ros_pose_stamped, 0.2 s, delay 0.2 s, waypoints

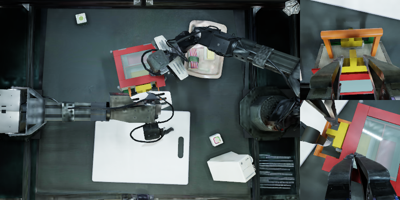R 137 -32 118, -35 59 -73, 85 53 2, 0. L 67 -7 97, 25 5 -97, -21 98 0, 32. Camera -4 -6 856, 7 -2 -100, 0 -100 2
right_pose: {position: {x: 0.1367, y: -0.0320, z: 0.1177}, orientation: {x: -0.448, y: -0.816, z: -0.186, w: 0.314}}
right_gripper: {position: 0.0000}
left_pose: {position: {x: 0.0667, y: -0.0065, z: 0.0966}, orientation: {x: -0.103, y: 0.986, z: 0.011, w: 0.128}}
left_gripper: {position: 0.0325}

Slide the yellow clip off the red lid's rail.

right_pose: {position: {x: 0.1367, y: -0.0360, z: 0.1037}, orientation: {x: -0.456, y: -0.815, z: -0.174, w: 0.312}}
left_pose: {position: {x: 0.0687, y: -0.0065, z: 0.0946}, orientation: {x: -0.101, y: 0.986, z: 0.012, w: 0.131}}
left_gripper: {position: 0.0000}
